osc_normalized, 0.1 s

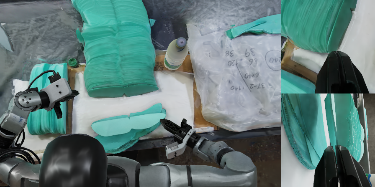R 142 -181 64, 57 74 -36, 49 6 87, 2. L 245 92 119, 23 -64 -73, -94 -34 1, 0. Camera 117 -108 909, 14 0 -99, -6 -100 0

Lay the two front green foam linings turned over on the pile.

[-0.003, 0.000, 0.000, 0.000, 0.000, 0.000, 1.00, 0.000, 0.000, 0.000, 0.000, 0.000, 0.000, 1.00]
